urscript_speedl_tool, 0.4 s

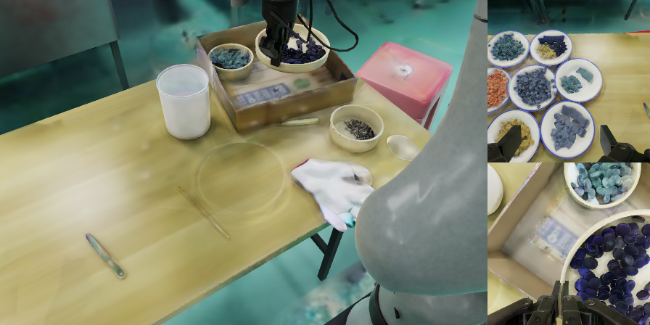R 79 565 787, 2 100 2, 50 -3 87, 5. L -516 298 136, -25 87 42, 85 -1 53, 88. Camera 702, 0 76 65, 100 -1 0

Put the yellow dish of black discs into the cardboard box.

speedl(in_tool([0.006, 0.032, 0.011, -0.01, 0.00, -0.01]), a=5) # right
rq_move(255) # right
speedl(in_tool([0.000, 0.000, 0.000, 0.00, 0.00, 0.00]), a=5) # left
rq_move(0) # left
